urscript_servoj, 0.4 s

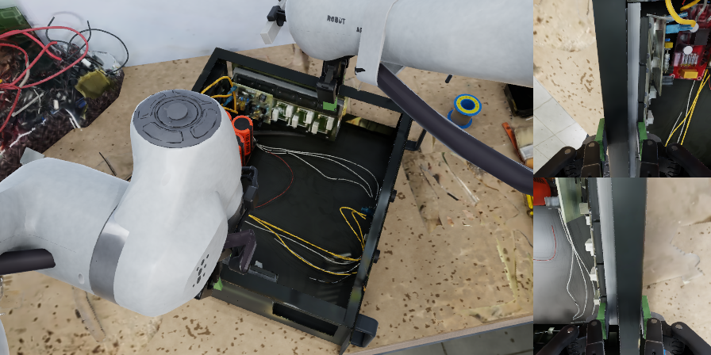R joints 4 45 12 -77 -11 117 -41, 708 -181 105, -5 -3 -100, 86 -51 -3, 37. L joints -19 9 -13 -133 1 141 -92, 435 54 116, -2 1 -100, 86 -51 -2, 34. Camera 204 30 771, 48 -9 -87, -19 -98 0
servoj([0.0654, 0.7807, 0.2085, -1.3384, -0.1916, 2.0398, -0.7196]) # right
rq_move(148) # right
servoj([-0.3365, 0.1562, -0.2267, -2.3202, 0.0234, 2.4540, -1.6023]) # left
rq_move(155) # left

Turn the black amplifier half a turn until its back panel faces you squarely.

servoj([0.0790, 0.7668, 0.2141, -1.3008, -0.1935, 2.0229, -0.7132]) # right
rq_move(255) # right
servoj([-0.3531, 0.1004, -0.2400, -2.3129, 0.0157, 2.4151, -1.6309]) # left
rq_move(255) # left
